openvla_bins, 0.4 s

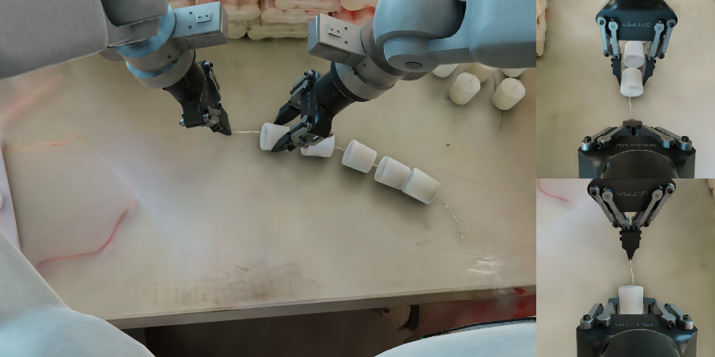R 12 -59 969, -51 35 78, 3 -90 43, 36. L -55 -65 960, 34 40 85, 1 90 -43, 0. Camera 861, 16 -42 -89

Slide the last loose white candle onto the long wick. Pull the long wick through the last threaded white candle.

128 127 128 128 128 128 130 128 128 128 128 128 128 75
